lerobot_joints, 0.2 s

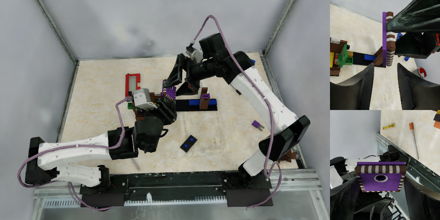R joints 33 90 104 -58 -37 50, 255 -2 356, 16 82 -54, 5 -56 -83, 68. L joints -80 66 61 -7 -65 -44, 203 14 341, 97 -24 -9, -16 -82 55, 35. Camera -194 7 963, 51 2 -86, -2 -100 -4
{"right_j1.pos": 32.7, "right_j2.pos": 90.1, "right_j3.pos": 103.5, "right_j4.pos": -57.7, "right_j5.pos": -36.8, "right_j6.pos": 49.7, "right_grip.pos": 75, "left_j1.pos": -80.2, "left_j2.pos": 65.8, "left_j3.pos": 60.8, "left_j4.pos": -7.3, "left_j5.pos": -65.3, "left_j6.pos": -44.2, "left_grip.pos": 39}

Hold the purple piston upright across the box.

{"right_j1.pos": 32.7, "right_j2.pos": 90.1, "right_j3.pos": 103.5, "right_j4.pos": -57.7, "right_j5.pos": -36.9, "right_j6.pos": 49.7, "right_grip.pos": 30, "left_j1.pos": -80.0, "left_j2.pos": 66.0, "left_j3.pos": 61.3, "left_j4.pos": -7.1, "left_j5.pos": -65.5, "left_j6.pos": -44.5, "left_grip.pos": 38}
